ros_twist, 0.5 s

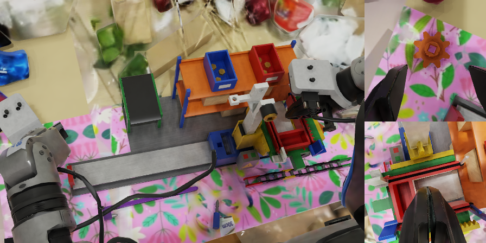R 258 -125 125, 13 49 -86, 97 -26 0, 0. L 334 288 48, 46 17 -87, 38 -92 2, 64. Camera 20 194 715, 40 -21 -89, -28 -95 10

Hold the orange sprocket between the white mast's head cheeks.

right_twist: {linear: {x: 0.000, y: 0.000, z: 0.001}, angular: {x: 0.00, y: 0.00, z: 0.00}}
right_gripper: {position: 0.000}
left_twist: {linear: {x: 0.005, y: 0.004, z: -0.010}, angular: {x: 0.02, y: 0.00, z: 0.00}}
left_gripper: {position: 0.065}
